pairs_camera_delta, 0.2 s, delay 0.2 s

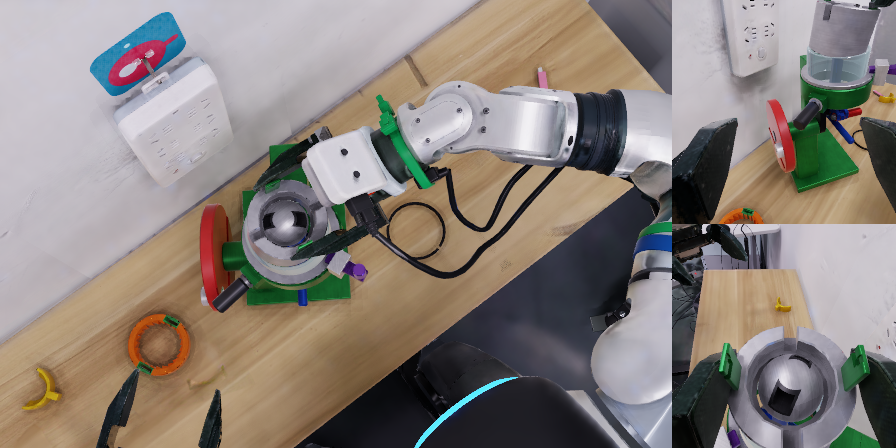R -43 -5 768, -82 48 31, -47 -88 10, 63. L -145 154 791, 26 -93 26, 97 25 -5, 69. Camera 1050, 0 -21 -98

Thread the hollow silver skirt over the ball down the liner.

R: position x=+11 y=+1 z=+19 rotation rx=-2.3 ry=+7.7 rz=+0.6 grip=-12 | L: position x=+0 y=+0 z=+0 grip=+1
